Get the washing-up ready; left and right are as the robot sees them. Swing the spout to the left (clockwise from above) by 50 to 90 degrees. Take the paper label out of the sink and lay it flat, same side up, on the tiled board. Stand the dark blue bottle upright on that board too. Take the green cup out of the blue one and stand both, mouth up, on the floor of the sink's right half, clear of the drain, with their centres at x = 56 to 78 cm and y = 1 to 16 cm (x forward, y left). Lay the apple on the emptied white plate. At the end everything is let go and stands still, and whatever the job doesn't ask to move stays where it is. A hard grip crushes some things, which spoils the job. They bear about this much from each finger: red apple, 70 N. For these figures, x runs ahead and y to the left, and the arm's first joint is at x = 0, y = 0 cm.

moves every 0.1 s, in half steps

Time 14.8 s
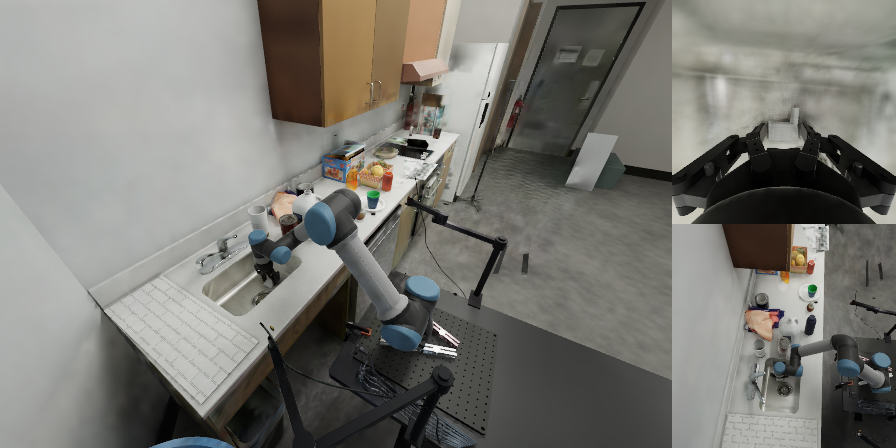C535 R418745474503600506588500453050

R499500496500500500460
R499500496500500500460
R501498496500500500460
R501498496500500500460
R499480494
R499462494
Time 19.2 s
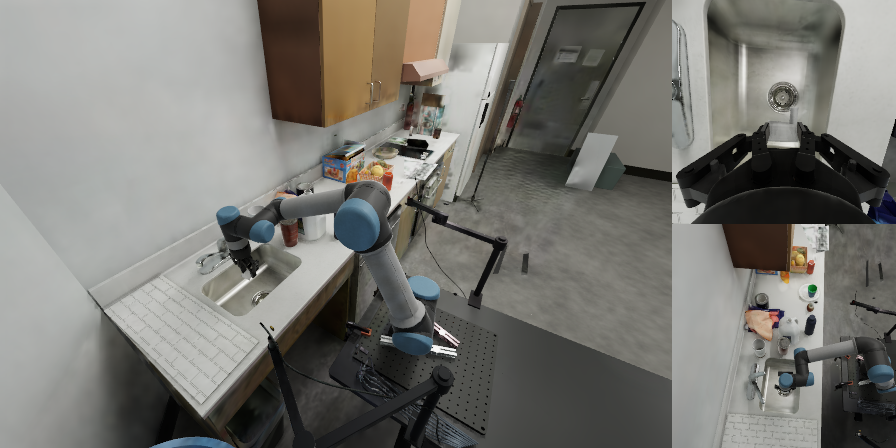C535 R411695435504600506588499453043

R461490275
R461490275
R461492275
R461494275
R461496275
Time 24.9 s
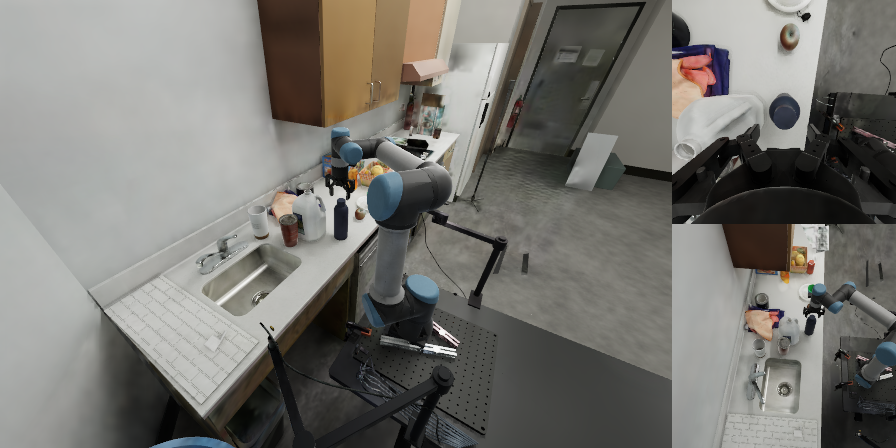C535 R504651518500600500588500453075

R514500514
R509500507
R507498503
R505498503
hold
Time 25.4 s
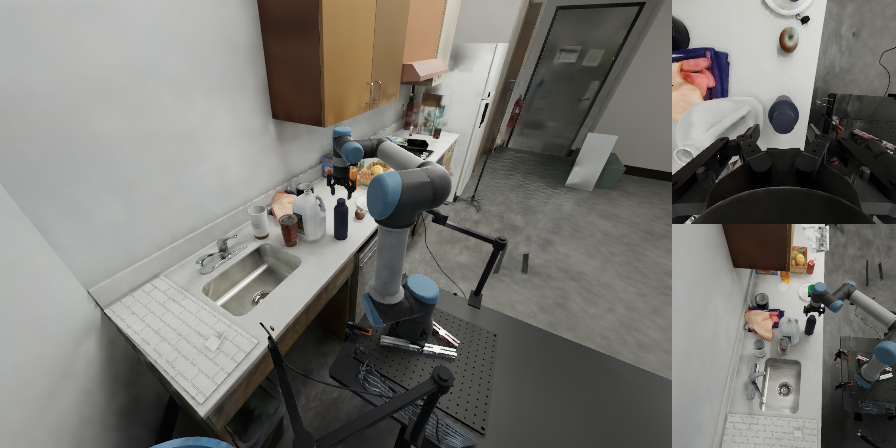C535 R505651519500600500588500453075

hold
hold
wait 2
R500524500500500500496
R500546502
R500556502
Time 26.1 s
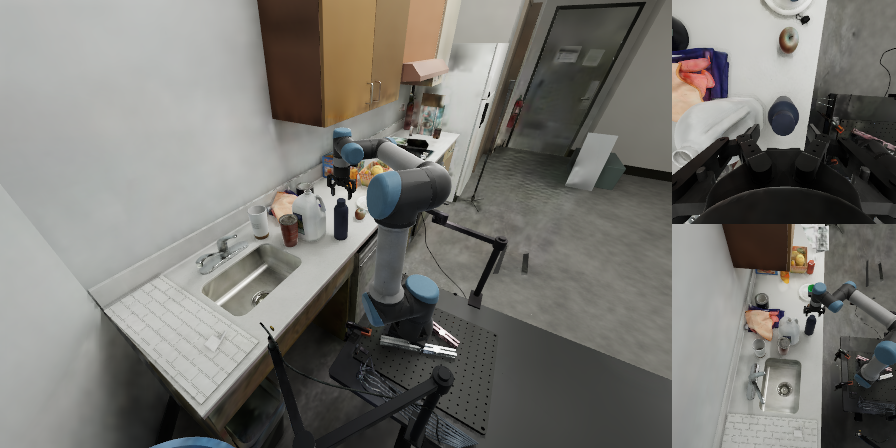C535 R505652519500600500588500453073

R500562502
R502548500
R502534500
R502520500500500500460
R500512500500500500460
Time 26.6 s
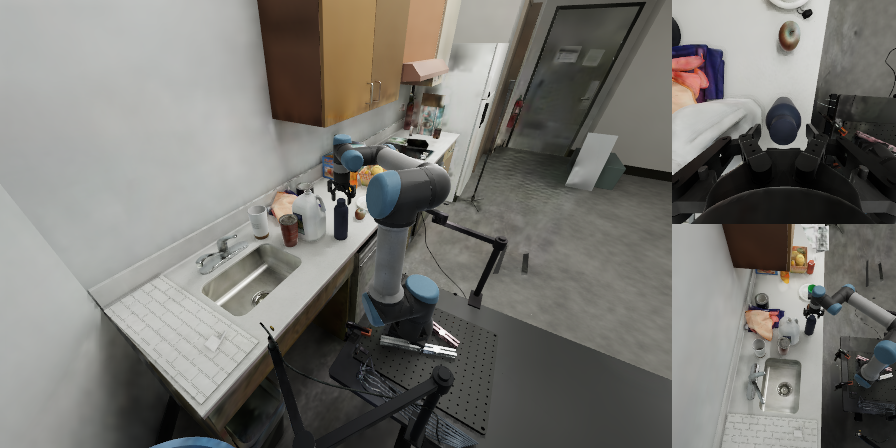C535 R506658519500600500588500453071

R500508500500500500460
R500506500
R500504500500500500460
R500502498500500500460
R500500498498500500461
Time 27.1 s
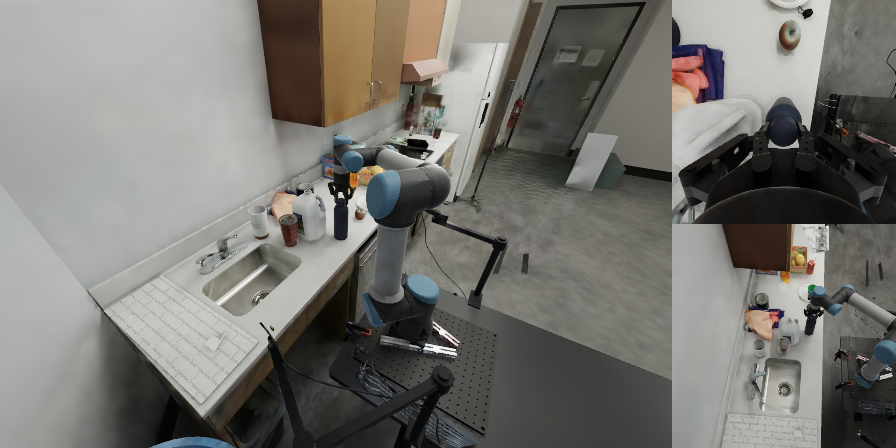C535 R506659520500600501588500453039

R500500498498500500461
R500482498498500500461
R500464498
R500452498
R500442500
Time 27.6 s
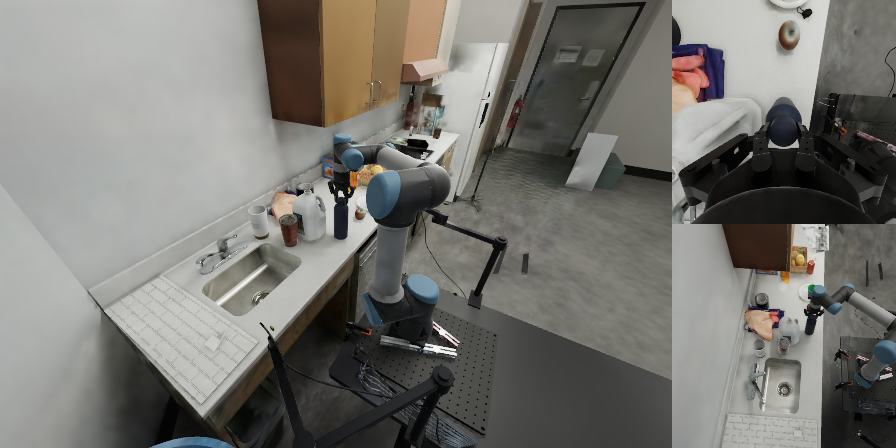C535 R506657519500600499588500453039

R500452500
R500462500
R500474500
R500482500
R500486500
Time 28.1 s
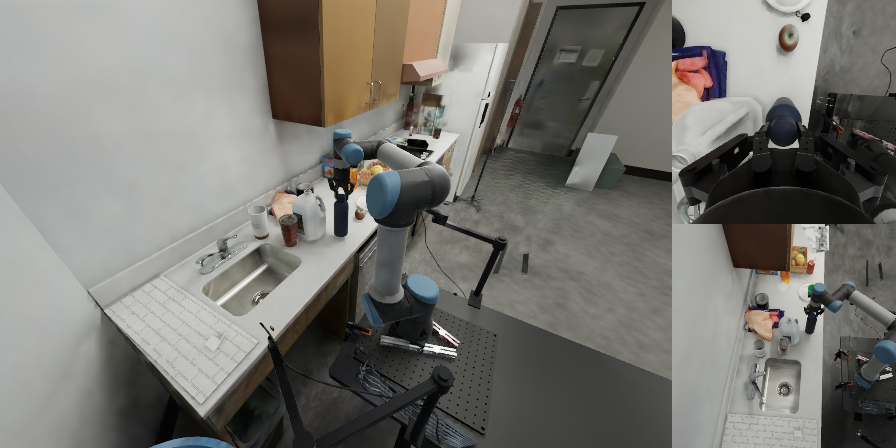C535 R506653519500600499588499453039

R500488500
R500490500
R500494500
hold
hold
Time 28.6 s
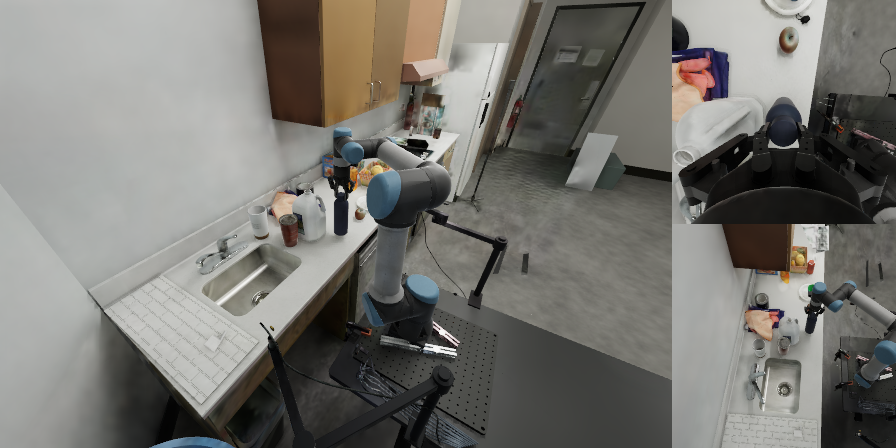C535 R506651519500600500588500453039

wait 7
R494502475
R486502447
R476502419
R467500398
R447500389
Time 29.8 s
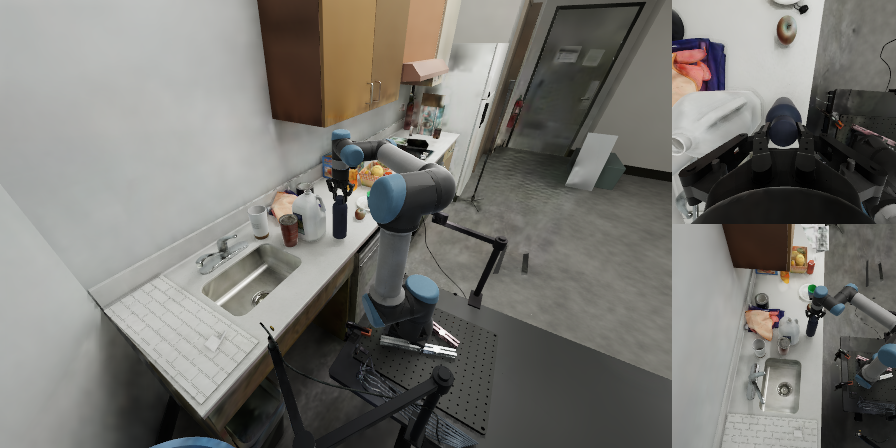C535 R503652511500600499588500453039

R428498385
R388498387
R352498390
R322498391
R302498392
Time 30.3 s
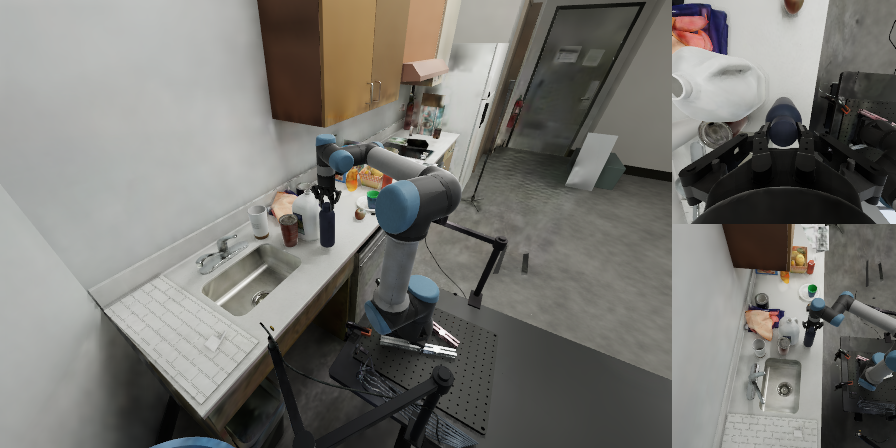C535 R486652495500600500588500453039

R290498392
R284498391
R282498391
R279500389
R279500389
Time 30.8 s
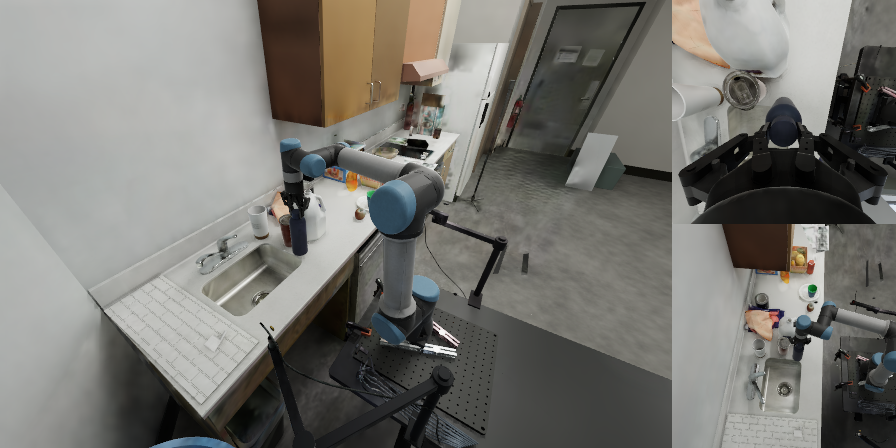C535 R455651480500600500588500453039

R279500389
R280500383
R284500378
R296500362
R306500351
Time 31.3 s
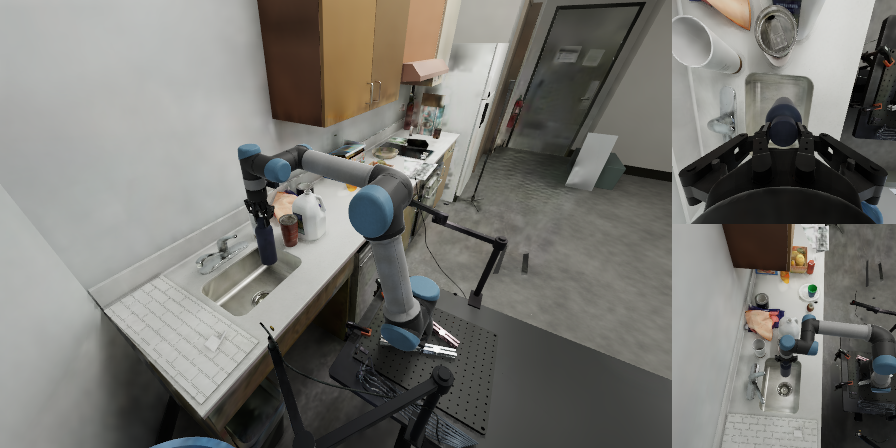C535 R423651463500600500588500453039

R323500330
R339500316
R357500301
R374500288
R385498281
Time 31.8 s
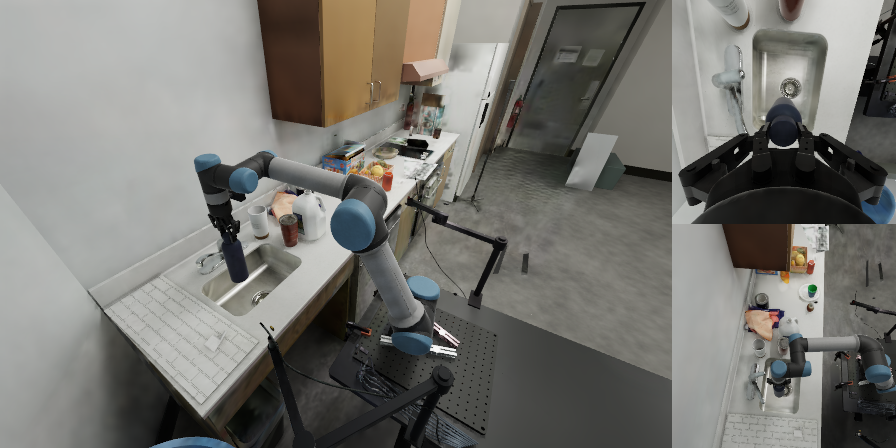C535 R401651440500600500588500453039

R392498277
R398498275
R400498274
R408502287
R416506302
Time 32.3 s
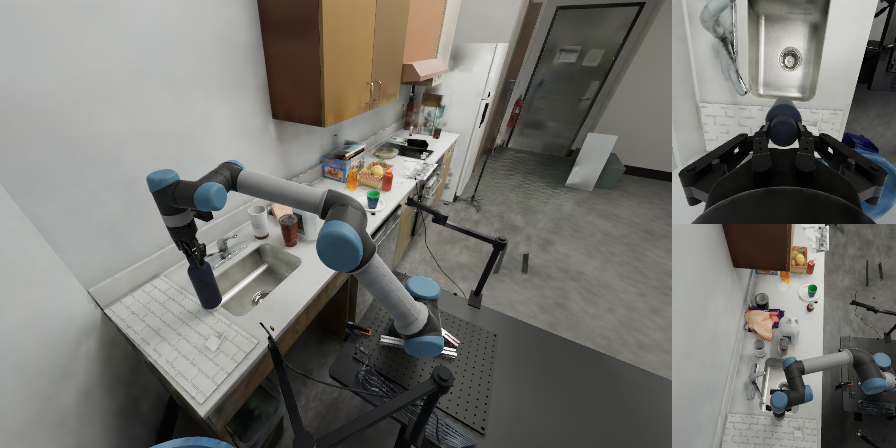C535 R385650407500600500588500453039

R437520350
R456532391
R474540431
R486544460
R493534477
